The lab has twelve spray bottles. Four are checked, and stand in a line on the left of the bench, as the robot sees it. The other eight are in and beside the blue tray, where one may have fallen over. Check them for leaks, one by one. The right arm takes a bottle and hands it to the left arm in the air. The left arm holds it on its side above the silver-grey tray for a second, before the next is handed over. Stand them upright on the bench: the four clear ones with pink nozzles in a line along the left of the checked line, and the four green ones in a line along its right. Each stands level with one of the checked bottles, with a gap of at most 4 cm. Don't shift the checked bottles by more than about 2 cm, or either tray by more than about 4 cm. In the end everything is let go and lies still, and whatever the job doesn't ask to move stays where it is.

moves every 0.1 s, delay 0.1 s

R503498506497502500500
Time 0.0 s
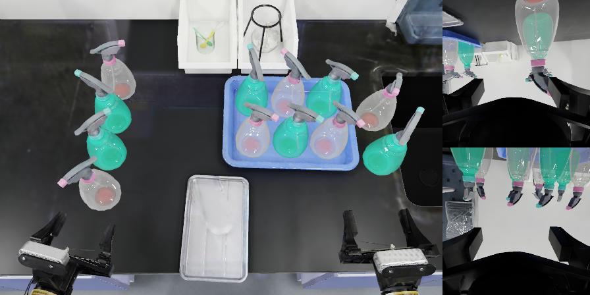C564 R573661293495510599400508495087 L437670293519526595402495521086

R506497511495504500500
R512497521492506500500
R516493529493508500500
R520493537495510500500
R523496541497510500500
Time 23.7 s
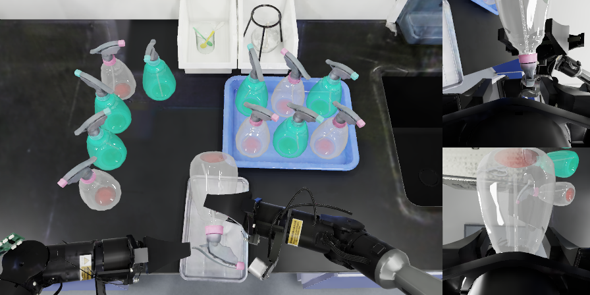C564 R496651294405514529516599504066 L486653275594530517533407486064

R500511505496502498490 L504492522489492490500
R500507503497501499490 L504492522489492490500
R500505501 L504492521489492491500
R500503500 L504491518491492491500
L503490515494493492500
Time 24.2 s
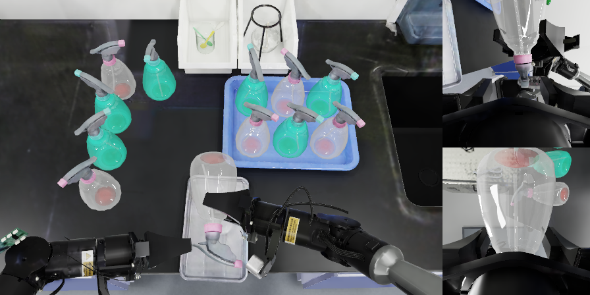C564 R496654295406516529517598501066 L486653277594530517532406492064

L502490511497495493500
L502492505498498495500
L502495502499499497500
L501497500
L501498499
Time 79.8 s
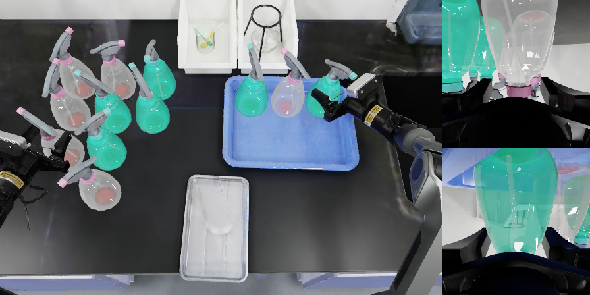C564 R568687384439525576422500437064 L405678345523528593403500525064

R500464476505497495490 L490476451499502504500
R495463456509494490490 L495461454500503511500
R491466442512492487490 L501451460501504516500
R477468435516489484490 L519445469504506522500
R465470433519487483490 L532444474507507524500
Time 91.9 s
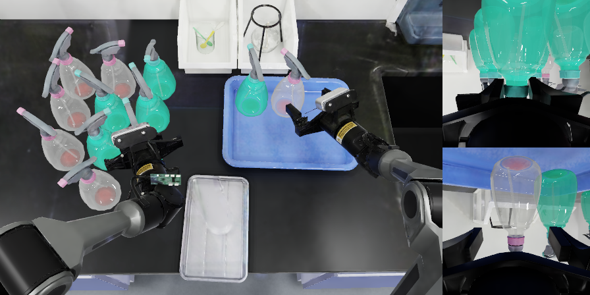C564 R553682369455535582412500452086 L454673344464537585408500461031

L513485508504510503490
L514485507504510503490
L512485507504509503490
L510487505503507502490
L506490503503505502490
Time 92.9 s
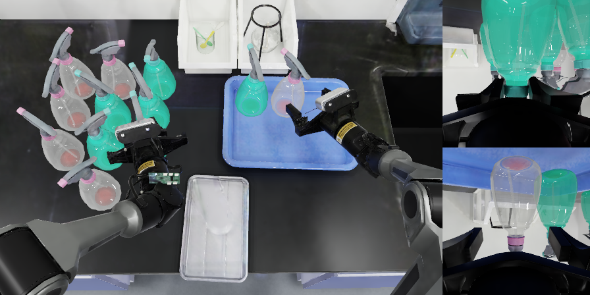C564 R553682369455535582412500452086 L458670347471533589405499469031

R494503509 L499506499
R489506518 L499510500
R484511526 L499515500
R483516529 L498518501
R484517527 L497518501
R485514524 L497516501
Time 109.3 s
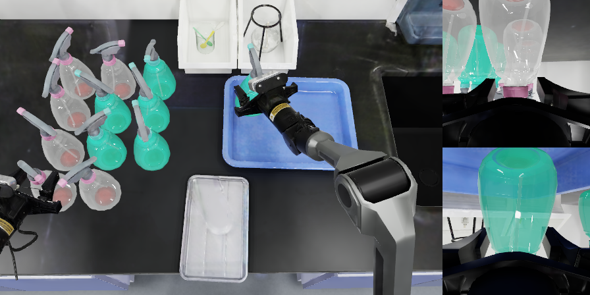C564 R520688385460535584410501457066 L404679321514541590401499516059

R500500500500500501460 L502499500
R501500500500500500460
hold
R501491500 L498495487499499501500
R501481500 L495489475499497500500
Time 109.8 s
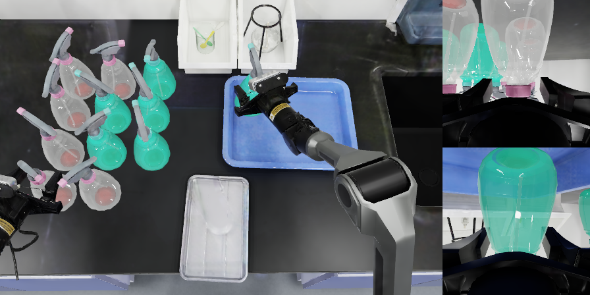C564 R520688385460535584410500457065 L405679320515540590402499517064

R500471491502497496490 L495483463500493502500
R499460483506493492490 L497480458500491503500
R497457469511487486490 L505487468501489511500
R497463459514483481490 L511494479501488518500
R497471451516480478490 L514496485501489525500
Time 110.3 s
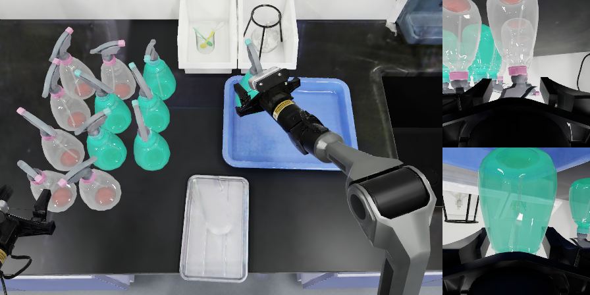C564 R519678379455534583414509449065 L405672308503539592401489508064

R497475449517479477490 L509495486500489530500
R496478448518479477490 L507492487501492531500
R497480447518480477490 L506490487502494531500
R497484446519480478490 L509488488505498529500
R497487446519480478490 L511486489506502527500
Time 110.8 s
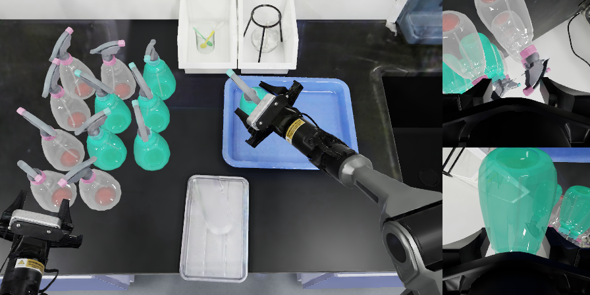C564 R517666358440531574441545433065 L416668303487530594417444506064

R496491446519480479490 L518484493507508524500
R496494446519481479490 L524481497507513522500
R496497445520482480490 L530480498508518519500
R494499445520482481490 L533479498508520517500
R492502445520481482490 L532480497508520515500
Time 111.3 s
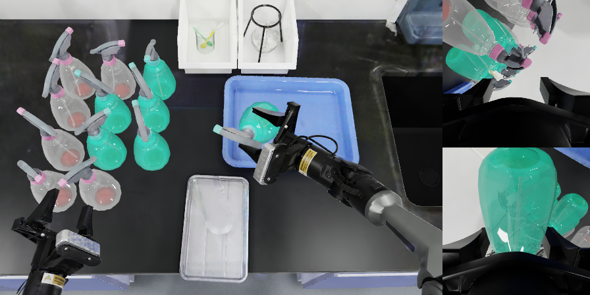C564 R515658335428528563477576440065 L433662300507517598446418518064

R491504445520481482490 L528479497508518513500
R489506446520481483490 L528479496508518512500
R488508447520482484490 L529481496507519512500
R483509450519483485490 L530483496506520511500
R480509453519483485490 L532485495506521511500
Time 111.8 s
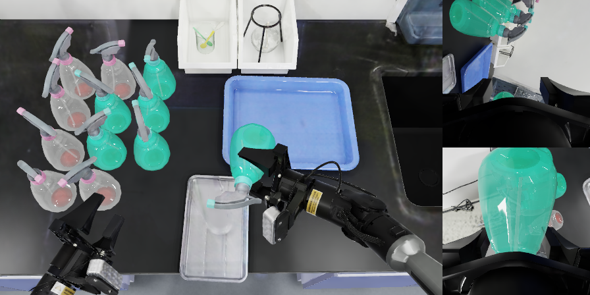C564 R510653311416526548510594468065 L453656295543511590476405523064

R476510464517486485490 L533486494506522511500
R475512474514489485490 L533487493506523511500
R476515486510493487490 L532488494505523510500
R476513495508496489490 L532488494505523509500
R485513503504500492490 L531490495505523509500
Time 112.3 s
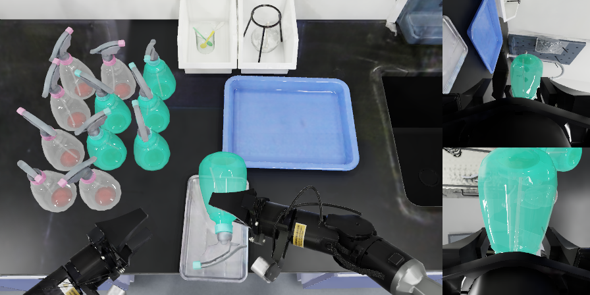C564 R499651293409527532528596500065 L471653286575515565506401516064

R493516510500504494490 L531491495506523509500
R499519513497506494490 L527493498505521508500
R500519514496506495490 L525495500505518507500
R500519513495506495490 L519497503503513506500
R500518513495505495490 L516498505502510504500
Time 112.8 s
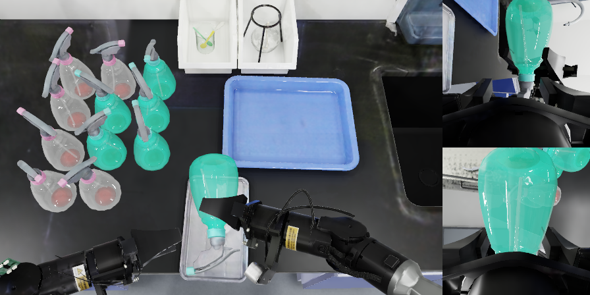C564 R496651292409528532531595505065 L485650277592522531524403498064

R500515510496504496490 L509498509500503502500
R500508506498502498490 L504498512
R500503502 L500498515497495499500
L499498516497494499500
L499498516497494499500
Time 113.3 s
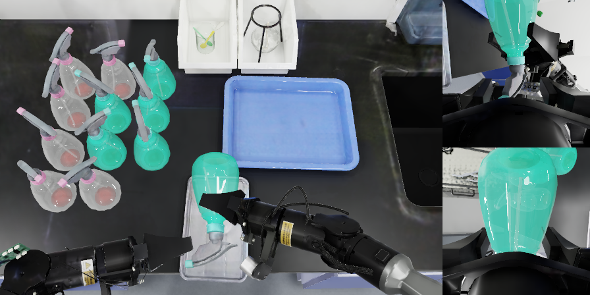C564 R496655295412532534534594501065 L487650276594524524526404494064

L499498514498494499500
L498498512498495499500
L499498507498496499500
L499499503
hold
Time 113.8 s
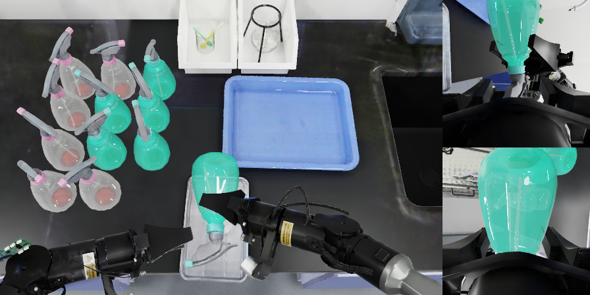C564 R496655295412532534534594501065 L487650280593524528526403498064

hold
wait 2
L509502502
L519504505500501499500
L526507509
L528507512
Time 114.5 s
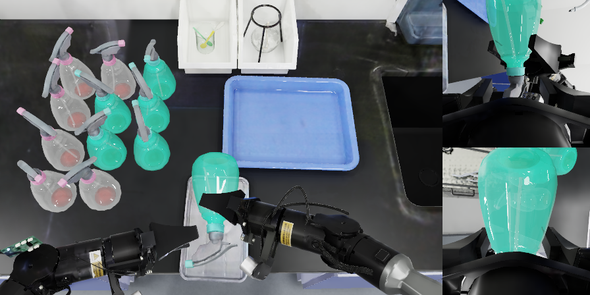C564 R496655295412532534534594501065 L492651281593524527525403499064

L525506511
L523504508
L519501504
L516498500503503499500
L511495498503504498500
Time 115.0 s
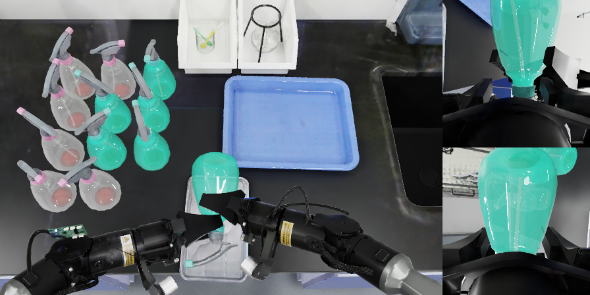C564 R496655295412532534534594501065 L500656286592526530527404503064

L509494495504504498500
L506492493504505498460
L505491493504505498460
L503494492504504499460
R500498499 L501500493503503501468
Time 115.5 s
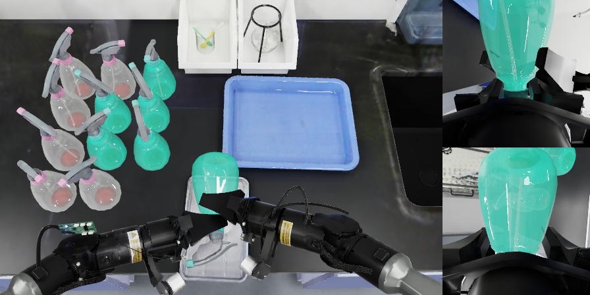C564 R496655295412533534535594500065 L502654286593524529524403502032

L500500494502503500470
L500500494502503500470
L500500494502503500470
R500499500500500500522 L500500493502503500490
R500499500500500500522 L500500494502503500490
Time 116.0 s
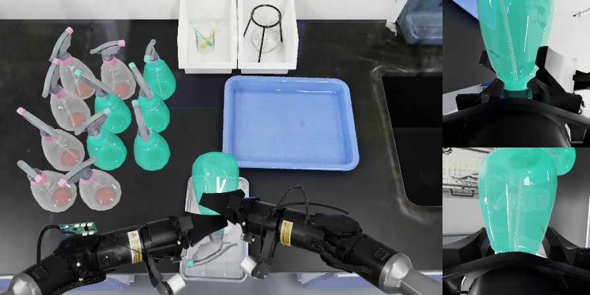C564 R496655295412533534535594500066 L502655286593524529525403501031

R500499500500500500519 L500500495502503500490
L501495497
L502494498
L501495499
L501496500
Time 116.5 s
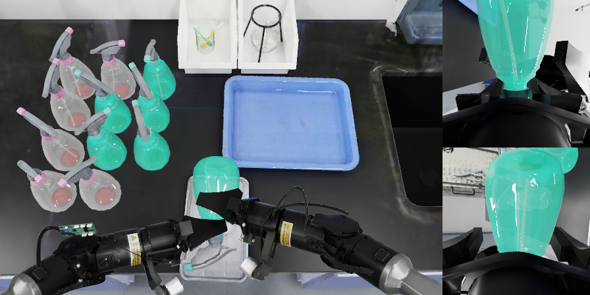C564 R496655294411532533534594501086 L502656285593525527526403499031

R510498498 L501496501
R519495494 L500497501
R532491490 L500497501
R539491486
R547490489496508504500 L500500502
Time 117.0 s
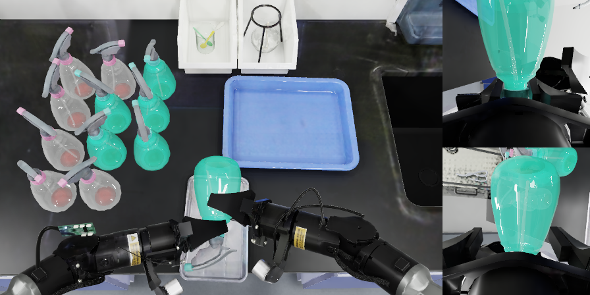C564 R504649292411530534533594504086 L502655284594523526525403498031

R553492493493516508500 L500500502
R552495504490524513500 L499501502
R547498513489527516500 L499501502
R543501520489529519500
R543502524488530521500
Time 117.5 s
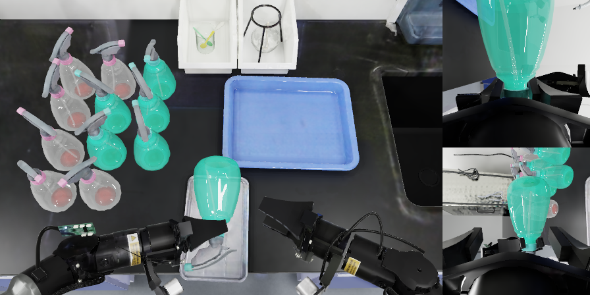C564 R521643289415518550518598497086 L502655284594524526525403498031

R546503528487531522500
R549504530487531523500
R550505528487531523500 L497500504495496497490
R551506527486530523500 L494500507491493494490
R552507525486529523500 L489501511485488490490
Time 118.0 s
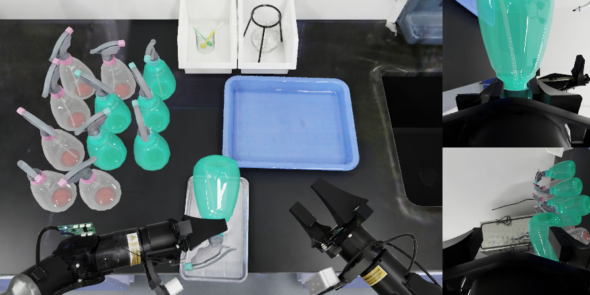C564 R537638295437498577484598489086 L502655285593523528524403501031

R552509523486527522500 L485503513481485487490
R547509520488524520500 L481503515478483483490
R542510517488521519500 L480502517477482481490
R533511513489516515500 L479501517477481479490
R527511511490513513500 L479499516478482478490
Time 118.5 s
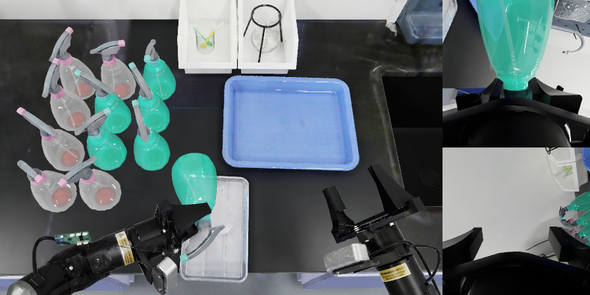C564 R556636301466492594454588491086 L495657292587518545503405532031

R517511509492508508500 L479499515479482478490
R509510507494505505500 L479499515480482478490
R504509505496502502500 L478499515481482478490
R502508505496501501500 L478500514482482477490
R501509505496501500500 L478500513484482477490
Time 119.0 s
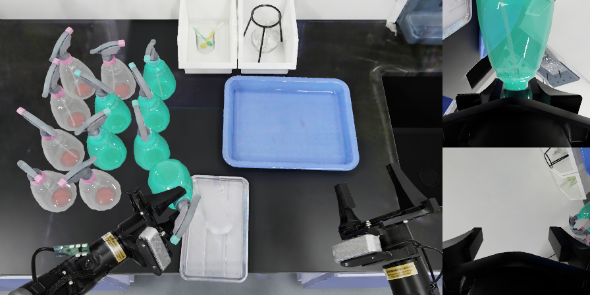C564 R561637302476493597445583492086 L483661302572516568462428557031

R500509505496501500500 L478500513485482477490
R500509505496501500500 L477503514485482478490
R500508504497501500500 L477505515485482479490
R500506503 L477507515486481480490
R499504501 L477507515487480481490
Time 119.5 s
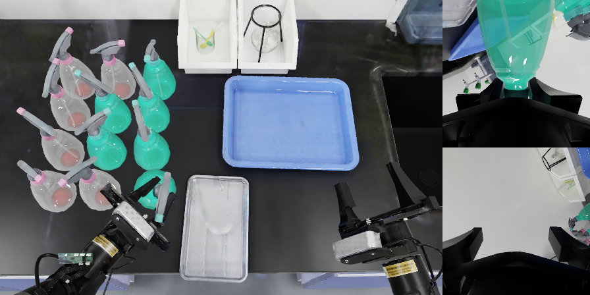C564 R562638303477496597444582490086 L472664309552518584425462554031

R498502500 L476507518488479482490
L475507521490478483490
L480503522493480485490
L484500522496483488490
L489498519498487492490
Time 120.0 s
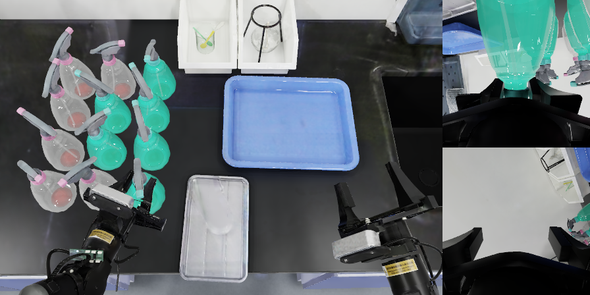C564 R562639303477496597444582490086 L460671317525529592404494528031

L493497516500490494490
L498495511502495498490
L502492506504500501490
L505490504506503504490
L506490503506504505490
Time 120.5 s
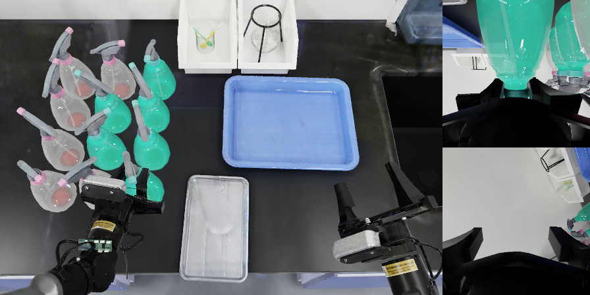C564 R561639303477496597444582490086 L457672320516532593401503515031

L507490502506505505490
L507490502506505505490
L507491502506505504490
L506493501505504504490
L504496501503503502490
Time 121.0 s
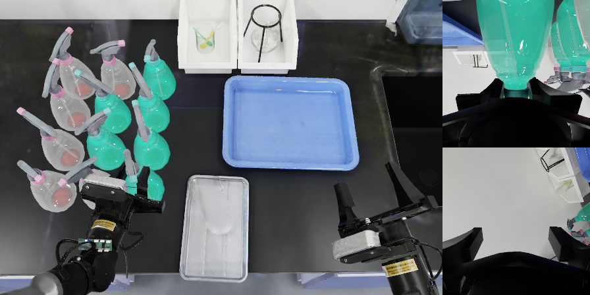C564 R561639303477496597444582490086 L458671321517529594402501518031

L502499500
hold
hold
hold
hold
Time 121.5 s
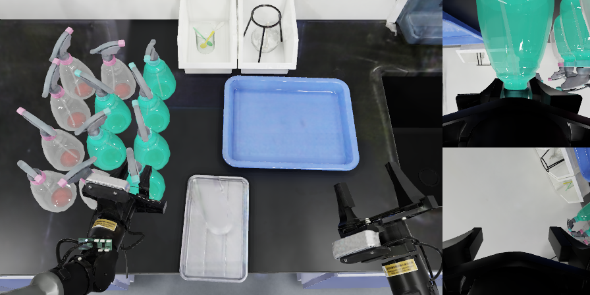C564 R561639303477496597444582490086 L459670321519528594402499520031

L499506499
L498511499
L498515499499499500490
L498516499
L498515499
L497513499
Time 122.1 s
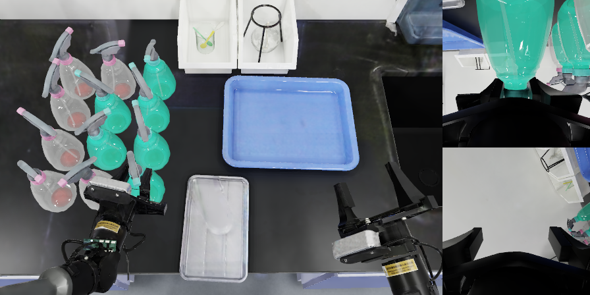C564 R561639303477496597444582490086 L458675321518529594402498519031

L498510498
L498507498
L497504499
L497502499500499500490
L497501499
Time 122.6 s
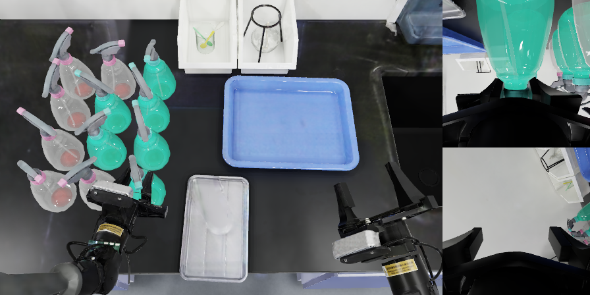C564 R561639303477496597444582490086 L458678321519529594402498520031

L497500499
L497500499500499500534
L497500499500499500534
L497500499500499500528
L497501499499499500509
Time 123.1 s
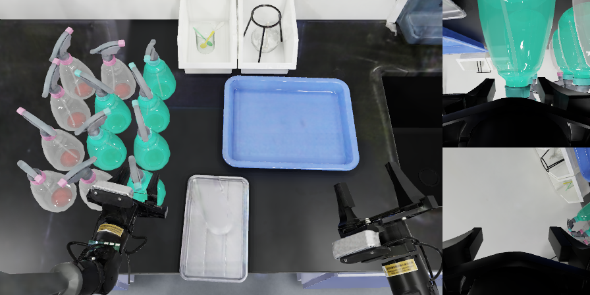C564 R561639303477496597444582490086 L458678321519529594402498520059

L497500500
hold
hold
L498498489
L496495479
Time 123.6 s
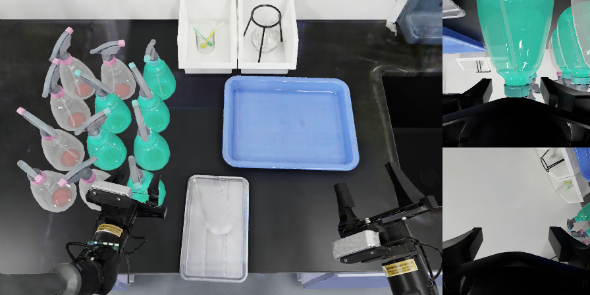C564 R561639303477496597444582490086 L457678320518529594402498519064

L494493471
L493493468499498501500
L496491467498502499500
L499488466498506498500
L504480471501513494500
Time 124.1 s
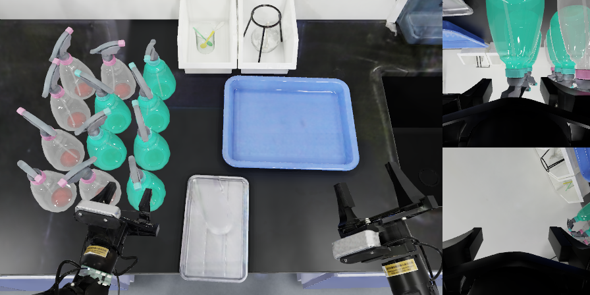C564 R561639303477496597444582490086 L454671308519527595402503519064

L509476475503519492500
L514466480508521490500
L517457482512522489500
L520452483514520491500
L523453483513519494500
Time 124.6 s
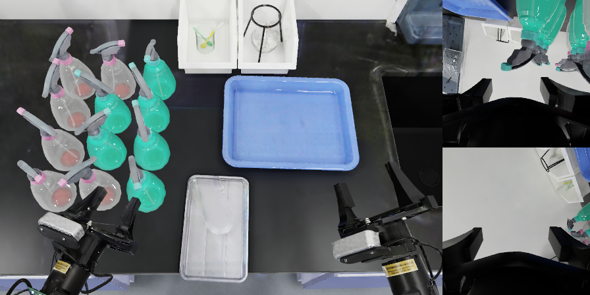C564 R561639303477496597444582490086 L454655301539507592410521537064

L523458484510516497500
L520462487507514498500
L515471489504510500500
L513478491502509501500
L511489495501506503500
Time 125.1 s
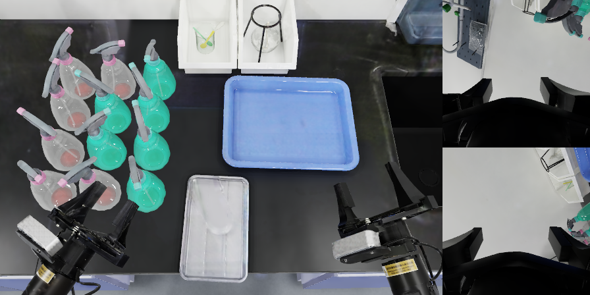C564 R561639303477496597444582490086 L458639296551493586418524551064

L510496498500505504500
L509500500499504504500
L508501500498504504500
L508501500498503504500
L508502501499503504500
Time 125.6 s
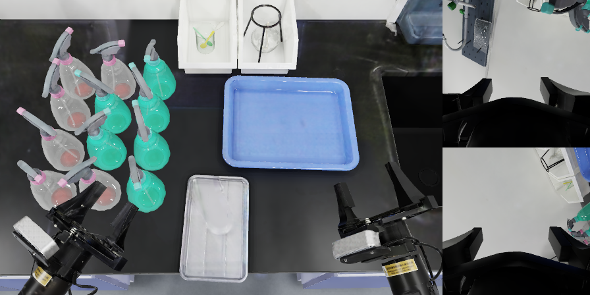C564 R561639303477496597444582490086 L459637295553492584418523553064

L506502501499502503500
L504503502
L502502501
hold
hold
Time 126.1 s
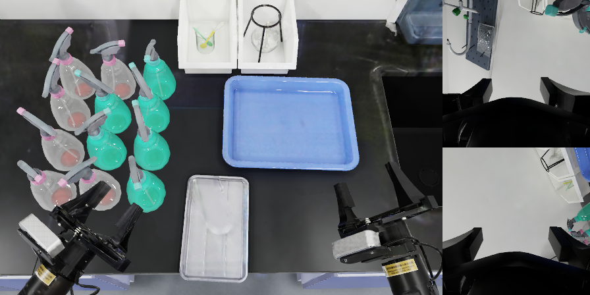C564 R561639303477496597444582490086 L461638295555495583419521555064

hold
hold
hold
hold
hold
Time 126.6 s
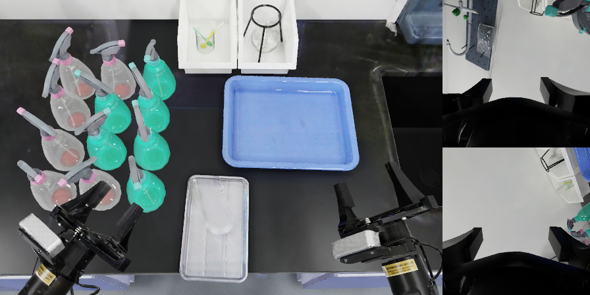C564 R561639303477496597444582490086 L461638295555495583419521555064

hold
hold
hold
hold
hold
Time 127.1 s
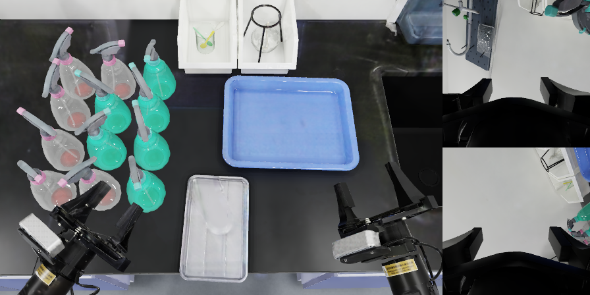C564 R561639303477496597444582490086 L461638295555495583419521555064

hold
hold
hold
hold
hold
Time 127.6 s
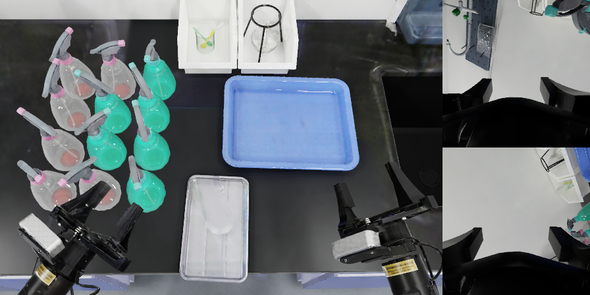C564 R561639303477496597444582490086 L461638295555495583419521555064

done
